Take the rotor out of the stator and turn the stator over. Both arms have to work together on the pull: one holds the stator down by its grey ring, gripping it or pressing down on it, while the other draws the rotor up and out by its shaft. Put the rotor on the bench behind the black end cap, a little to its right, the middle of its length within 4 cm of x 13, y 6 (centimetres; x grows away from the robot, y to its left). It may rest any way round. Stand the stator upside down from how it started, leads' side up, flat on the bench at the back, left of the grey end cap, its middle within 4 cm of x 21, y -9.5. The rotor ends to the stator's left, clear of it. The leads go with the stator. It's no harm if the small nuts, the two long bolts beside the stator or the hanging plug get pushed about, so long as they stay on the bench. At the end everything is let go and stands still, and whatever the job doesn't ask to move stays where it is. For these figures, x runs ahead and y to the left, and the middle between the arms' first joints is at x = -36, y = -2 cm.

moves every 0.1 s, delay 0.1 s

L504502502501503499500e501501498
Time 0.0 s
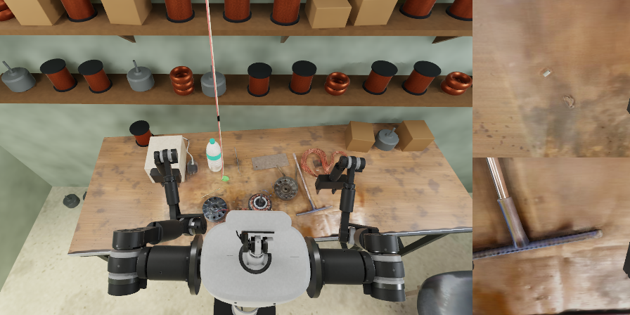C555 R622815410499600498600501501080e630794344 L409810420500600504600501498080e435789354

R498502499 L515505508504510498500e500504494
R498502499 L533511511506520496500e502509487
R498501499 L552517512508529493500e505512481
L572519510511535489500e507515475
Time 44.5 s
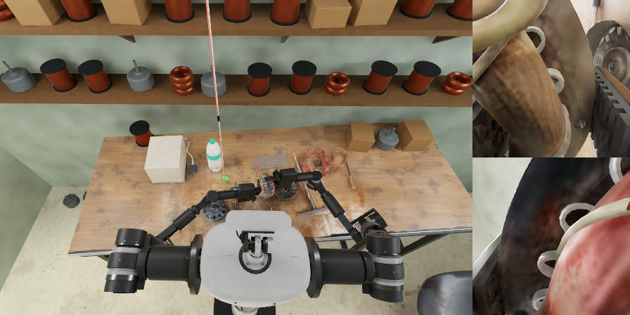C555 R536783410402489483490599498031e642788345 L539809411598511517489599499034e409803335

L500501500500500500468
hold
hold
hold
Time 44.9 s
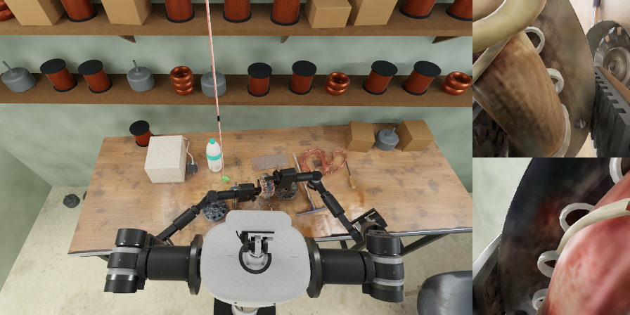C555 R536783410402489483490599498031e642788345 L539809411598511517489599499034e409803335

hold
R500500500500500500538 L500498500
R500500500500500500538 L500496500
R500500500500500500530 L500495500
R500502500500500500509 L500494500
R506502502 L496494500
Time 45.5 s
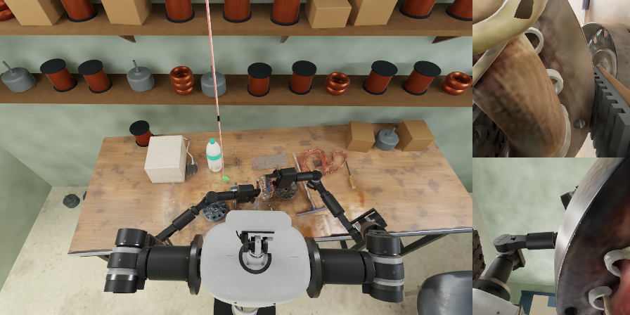C555 R535781410402488482489599497068e641788345 L538812410597514517486599497033e408803335

R511503503 L492495499e487498502
R514503503 L489496498e485498502
R514503503 L488497498
R514504503 L489497500
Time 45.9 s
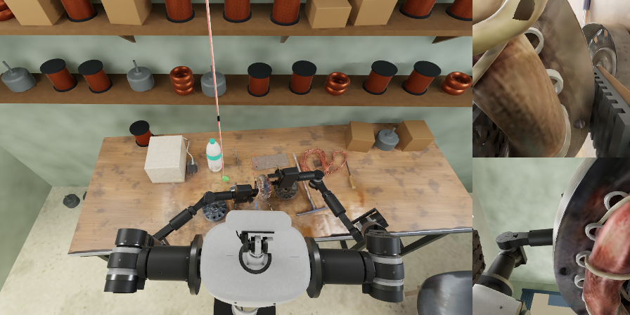C555 R538781410403487482488599498068e642788345 L535811409598514517486599497033e404803335

R514504503 L489498501
R514504504 L489498503498498502490
R514503504 L489499505497496505490
R514503503 L492500507495493509490
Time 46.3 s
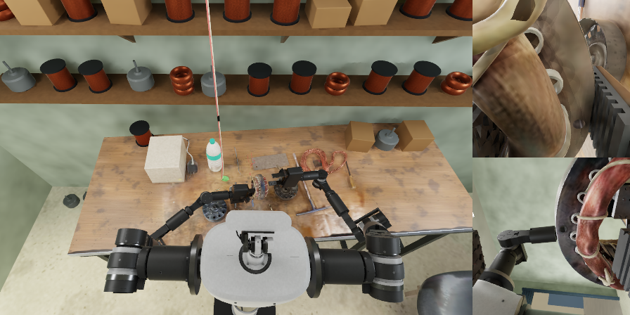C555 R544782411403487482488599498068e645787345 L531811410597516518484599495033e400802335

R515503502 L494500509493491513490
R514503502 L498499509492491513490
R514502502 L501497509491491511490
R514502502 L503496510491491511490
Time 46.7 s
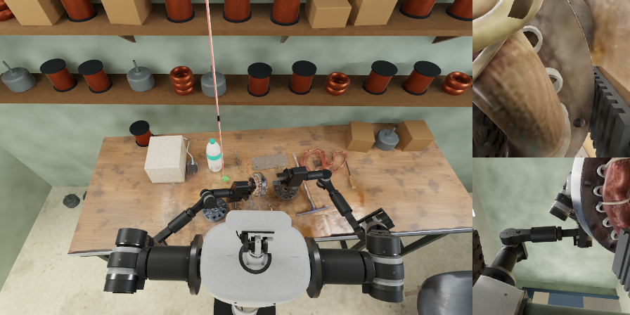C555 R550782412403487482488599498068e648786345 L527814413589537527467593482033e404804333

R514502502 L504497511492491511490
R515502501 L505497511492491511490
R514501501 L505497511492492512490e523490524
R514501501 L505498511492493512490e517486531
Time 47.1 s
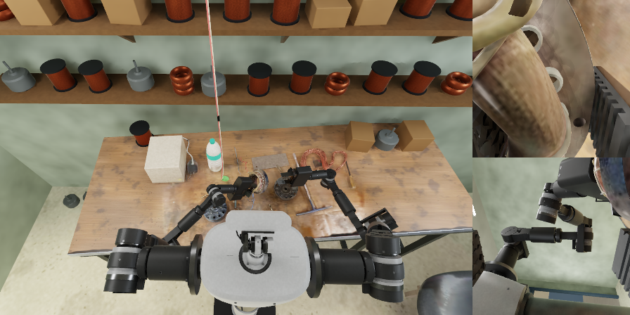C555 R556782413403487482488599498068e651785345 L526816418573560532453579460033e419803335

R515501500 L503499511492494512490
R514501500 L503500510491493511490
R514501500 L504501510491493512490
R514500500 L505502509492494512490e515476535
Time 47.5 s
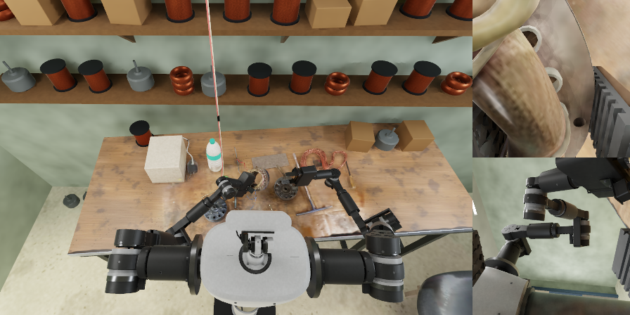C555 R562781413403488482488599498068e654784344 L525819422556578530444561444034e428797346

R515500500 L505502508492495512490e511473537
R515501500 L500504509492496513490
R514501500 L502504507492495512490
R513501500 L503505505491496513490
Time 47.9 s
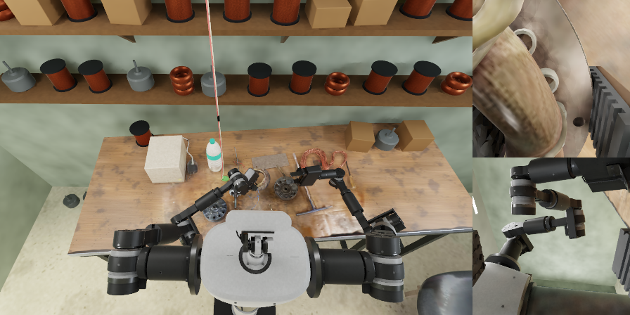C555 R568780413403488482488599498068e657782343 L526822424537591522439541432034e436787358

R512501500 L504505504491496513490e520467529
R510501500 L503505504492496513490e519465528
R508501500 L500505505492497514490
R506501500 L502506503492497513490
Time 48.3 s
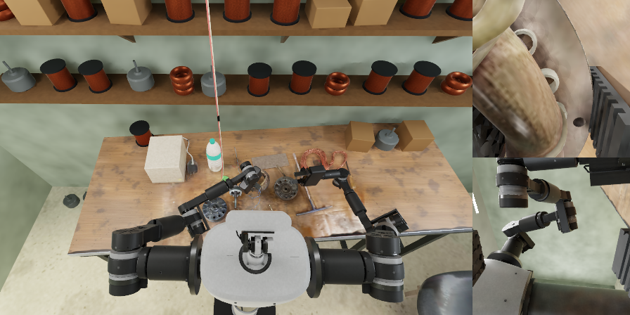C555 R572780412402488482488599498068e660781343 L525827424516598510437518424034e445775368

R505501500 L503505502492497512490
R503501500 L504505501495498508490e510463522
L499504506500499504490
L499503504
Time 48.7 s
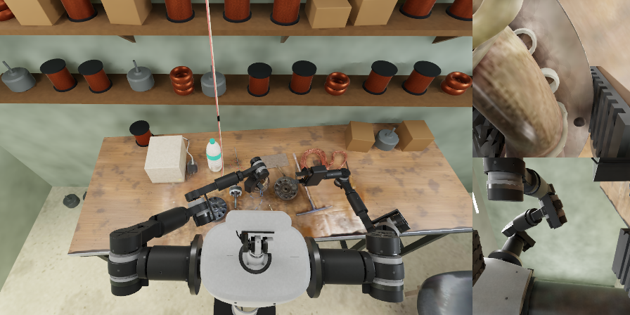C555 R574780412402488482488599498068e660781343 L526830424501600501439502421034e453762375

L501504501
L501506500
L501506500
L501505500
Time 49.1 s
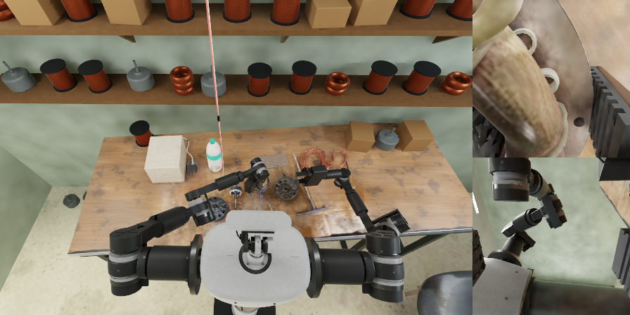C555 R574780412402488482488599498068e660781343 L526832425501600502439502421034e454761375

L501505500
L501505501
L501504501
L501503500
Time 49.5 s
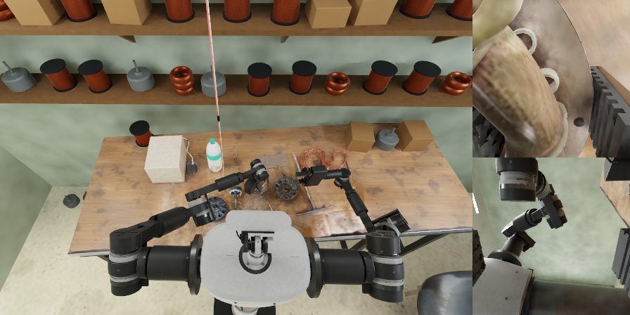C555 R574780412402488482488599498068e660781343 L525836425501600501440502420034e454762375

L501503500
L501503500
L501502501
hold
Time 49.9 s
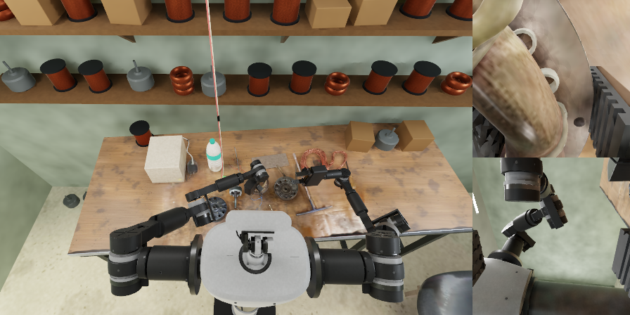C555 R574780412402488482488599498068e661781343 L525837425501600501440502420034e454762375

L501500501
L501501500
L501502500
L501502500
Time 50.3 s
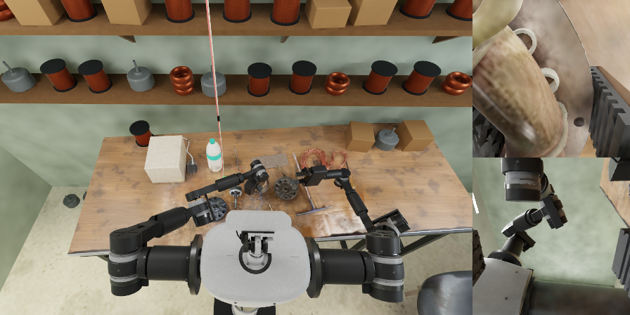C555 R574780412402488482488599498068e661781343 L526837425501600502440502420034e454762375

L501502500
L501502500
L501502500
L501502501
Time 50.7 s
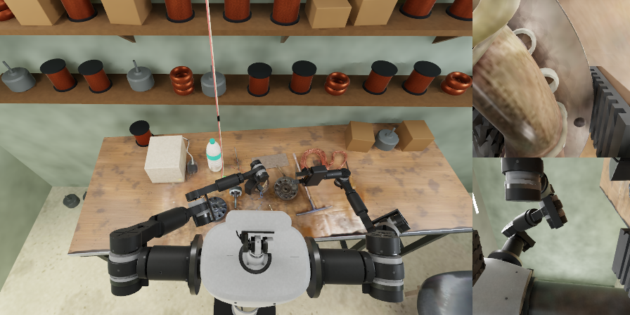C555 R574780412402488482488599498068e661781343 L526837425502600502440502420034e454761375

L501502500
L500502500
L500502501
L500503501
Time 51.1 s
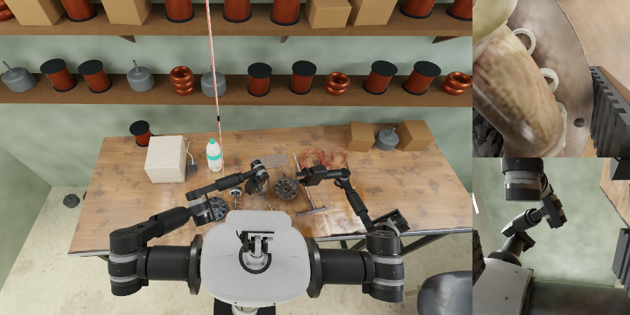C555 R574780412402488482488599498068e661781343 L526837426502600502440503420034e454761375

L500503500
L500500500
L500500500
hold
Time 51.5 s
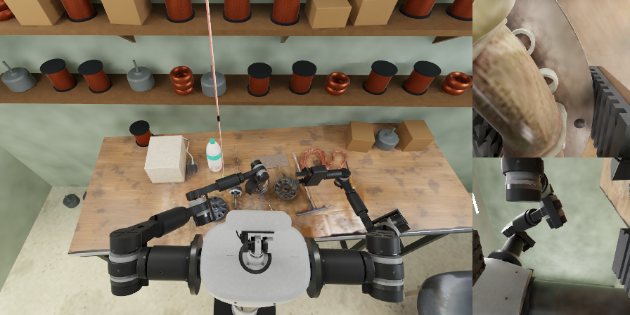C555 R574780412402488482488599498068e661781343 L527838426502600503440503420034e454761375

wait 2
L500500500500500500517
L500500500500500500517
L500500500500500500514
hold
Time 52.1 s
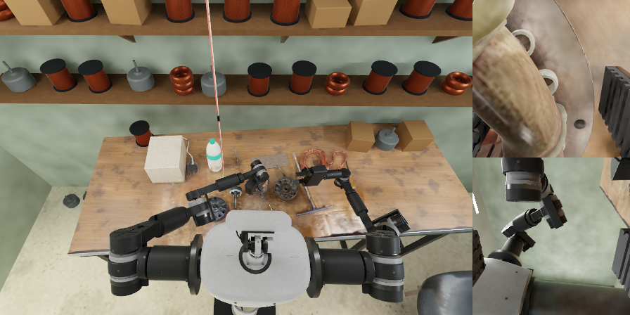C555 R574780412402488482488599498068e661781343 L527838426502600503440503420051e454761375

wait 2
L500494500
L500488500
L501486500
L500486501
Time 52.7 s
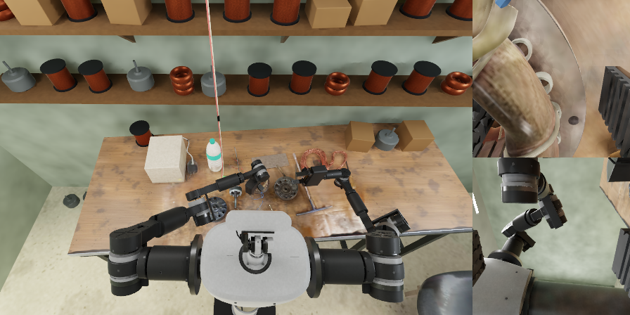C555 R574780412402488482488599498068e661781343 L527836425502600502439503421051e454761375

L500486501e502501498
L500486501e502502498
L502487498
L500486500
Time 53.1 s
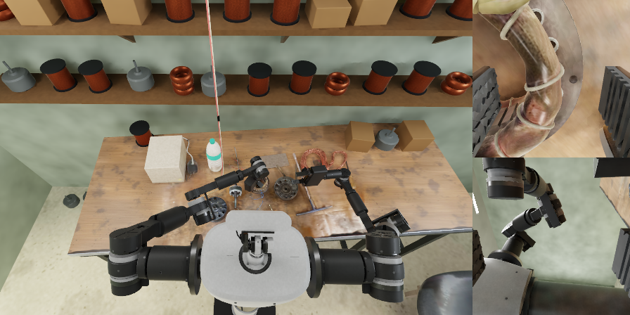C555 R574780412402488482488599498068e661781343 L526830426502600503440503420051e454760376

L500486500
L501486500
L501485501
L500485501
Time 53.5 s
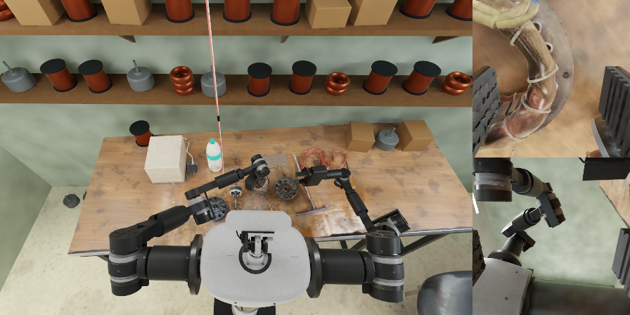C555 R574780412402488482488599498068e661781343 L526824425501600502439503421051e454759377

L500485501
L500486501
L500486501
L500485500
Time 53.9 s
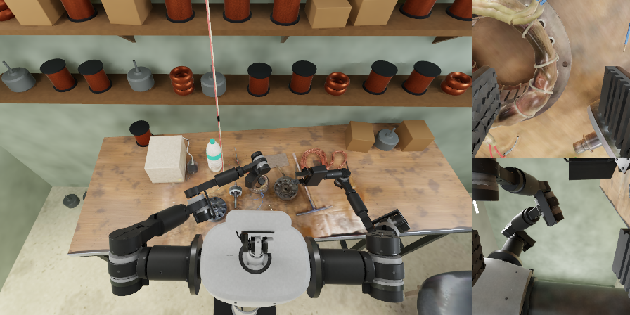C555 R574780412402488482488599498068e661781343 L526818425502600502439503421051e454758378

L500491500
L501498501
hold
hold
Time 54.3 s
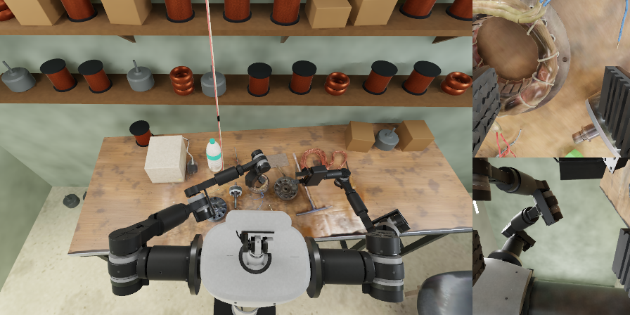C555 R574780412402488482488599498068e661781343 L526815426502600503439503421051e454757378

hold
hold
hold
hold
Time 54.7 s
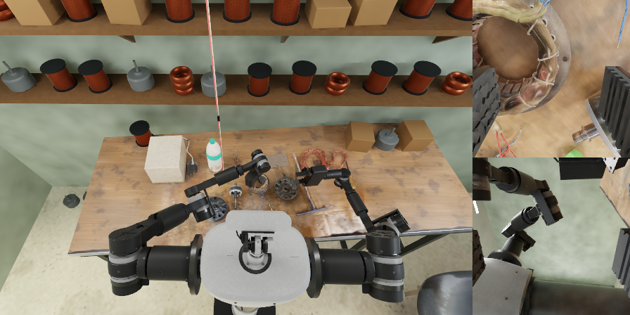C555 R574780412402488482488599498068e661781343 L526815426502600503439503421051e454757378

hold
hold
hold
hold
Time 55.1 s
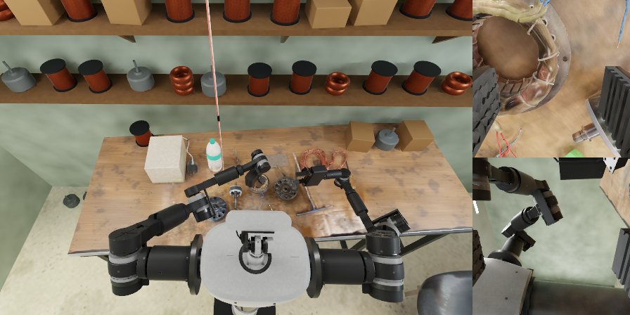C555 R574780412402488482488599498068e661781343 L526815426502600503439503421051e454757378

hold
hold
hold
hold
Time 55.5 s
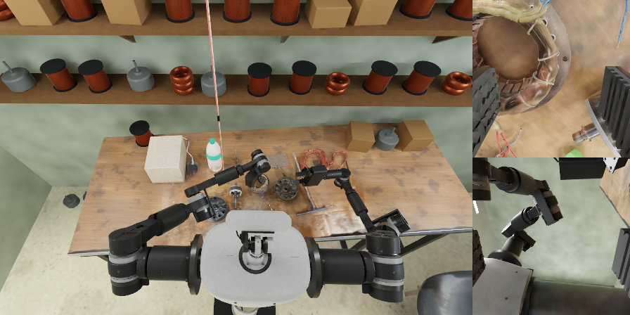C555 R574780412402488482488599498068e661781343 L526815426502600503439503421051e454757378

done
